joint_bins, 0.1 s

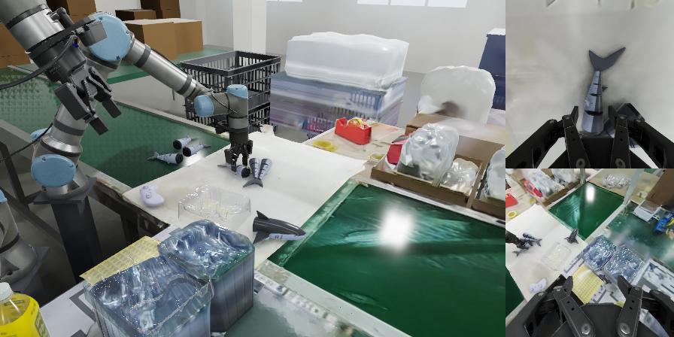R joints -73 -54 -111 -79 84 14, 369 -260 438, 48 1 -88, 2 -100 0, 88. L joints -68 -121 -98 -51 88 -114, 631 309 35, 0 0 -100, 69 73 0, 62. Camera 600 -915 681, 6 88 -47, 100 -7 0

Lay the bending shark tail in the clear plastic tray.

128 128 128 128 128 128 255 128 127 127 129 128 128 167
